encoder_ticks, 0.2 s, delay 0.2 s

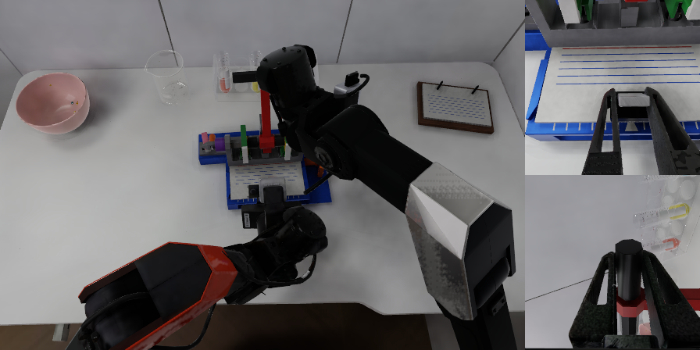R joints 39 128 -119 18 -31 108, 506 -33 217, 90 5 -43, -43 -3 -90, 17. L joints -56 131 -65 -31 57 -31, 367 2 47, 94 7 -35, 7 -100 -1, 20. Camera 68 17 696, 46 -1 -89, -1 -100 0
2490,3508,693,2255,1693,3274,17,1405,3543,1308,1694,2692,1697,20

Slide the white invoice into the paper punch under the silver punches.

2490,3508,693,2255,1693,3274,4,1405,3542,1309,1695,2693,1696,35
